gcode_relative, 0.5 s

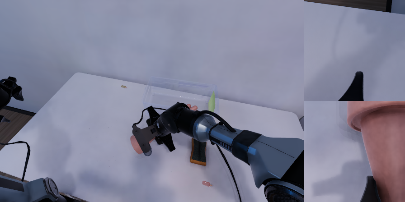R 310 84 81, 28 32 -91, 61 67 42, 42. L 202 566 178, 21 27 -94, 96 12 25, 77. Camera 2 5 603, 65 19 -74, 28 -96 0

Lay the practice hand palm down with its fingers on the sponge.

T1 G91 G1 X-1.9 Y-13.3 Z-10.9 A7.9 B11.4 C-13.3 S36.0
T2 G91 G1 X0.0 Y0.0 Z0.0 A0.0 B0.0 C0.0 S78.0
